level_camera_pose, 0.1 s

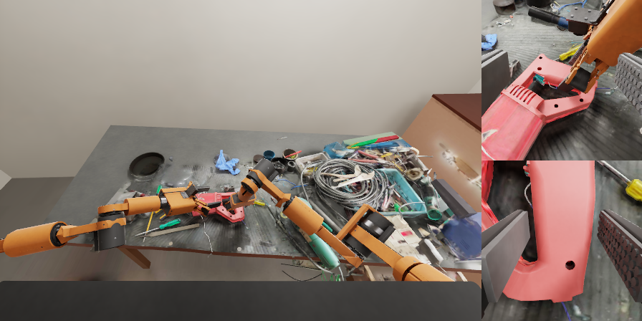R -10 755 439, -11 93 34, 96 1 28, 50. L -97 611 399, 67 56 48, 58 0 -81, 71. Base. Camera 801, 0 73 69, 100 0 0
R498689360489593534596501528050 L476653350567556548558500419071 B500500500

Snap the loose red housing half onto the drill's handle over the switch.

R498688359490594534596500528051 L476653350567556548558500419073
